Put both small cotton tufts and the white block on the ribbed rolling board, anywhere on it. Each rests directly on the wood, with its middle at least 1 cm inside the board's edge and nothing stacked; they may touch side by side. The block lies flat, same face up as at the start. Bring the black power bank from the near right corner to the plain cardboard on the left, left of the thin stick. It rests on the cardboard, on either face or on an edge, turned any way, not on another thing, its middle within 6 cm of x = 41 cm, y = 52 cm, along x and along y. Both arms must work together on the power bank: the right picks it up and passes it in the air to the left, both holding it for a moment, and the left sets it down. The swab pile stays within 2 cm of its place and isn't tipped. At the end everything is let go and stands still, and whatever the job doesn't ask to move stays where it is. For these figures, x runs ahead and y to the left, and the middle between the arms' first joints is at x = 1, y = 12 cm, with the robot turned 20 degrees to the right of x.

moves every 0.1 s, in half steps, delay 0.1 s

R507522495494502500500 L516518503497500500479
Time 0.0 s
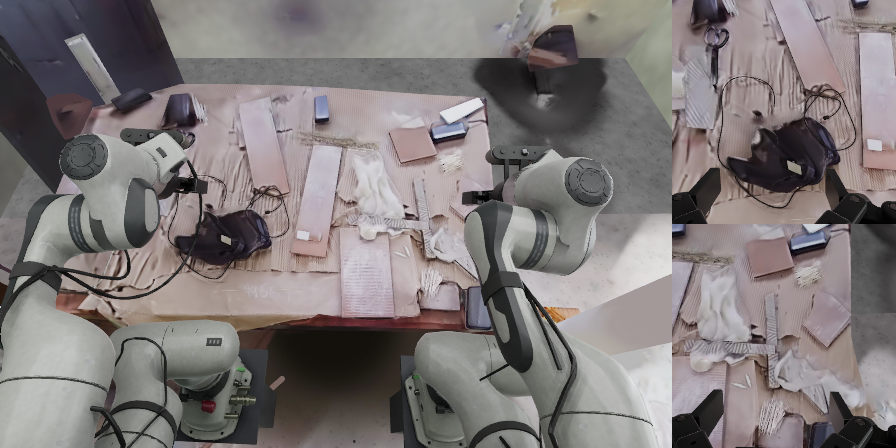C559 R590682375502586551600500497088e569639224 L411683382501587549600502495088e423637231

R513544488490502499500 L530536508494500500479
R520560486487504499500 L545552513493500502482
R520560486489504501500 L546550517493500502491
R520562486489504501500 L546550514492500501500
R522562487487502499500 L545550516492500501500
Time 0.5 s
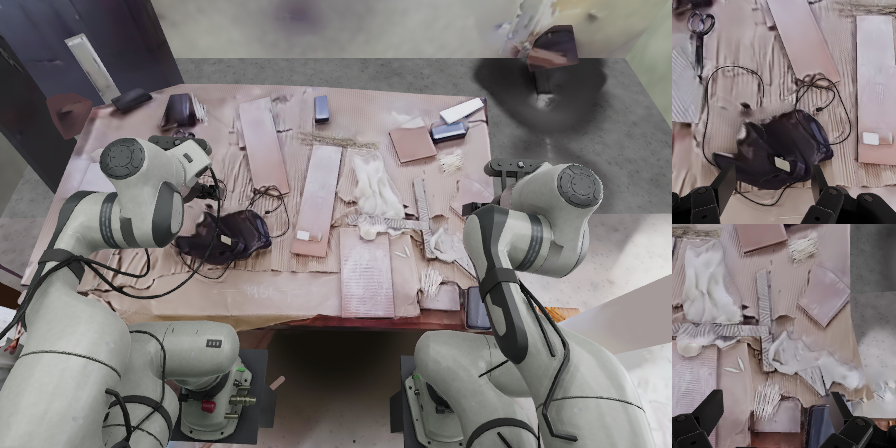C559 R594697371503591541600500494088e568637227 L421694384500590543600503494067e423633236

R522562487487502499500 L543552514493500502500
R522560487486504501500 L546552514493500502500
R520562486487504499500 L545550513492500501500
R520562486487502499500 L545550516492500501500
R520562486487502499500 L545550516493500502500
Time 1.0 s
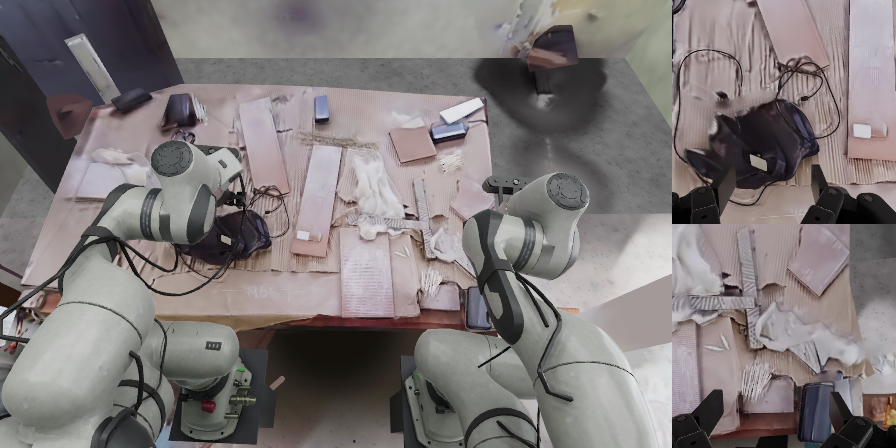C559 R598713367504596529600499491088e567631234 L432708387499593536600504493067e423624247

R523560486486504501500 L546550514493500502500
R522560487487504499500 L546550514493500499500
R522562487487504499500 L545548516493500499500
R520564486487502499500 L546550514493500502500
R522562485489504501500 L546550514493500502500
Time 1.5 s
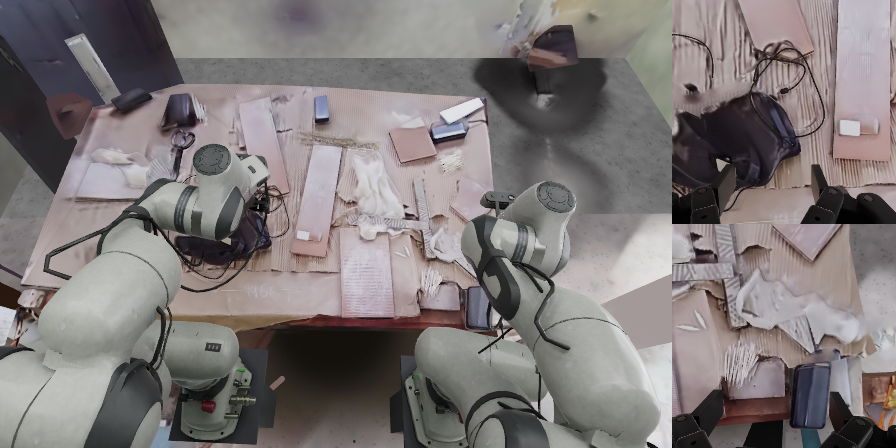C559 R603729362504599516599498488088e568623245 L444722390498596529600505492067e425617263

R522560487489504501500 L545550516493500502500
R522562485487502499500 L541550517492500501500
R522562487486502501500 L542550516492500503500
R522562487487504499500 L543550514492500503500
R525560487487504499500 L545552516493500502500
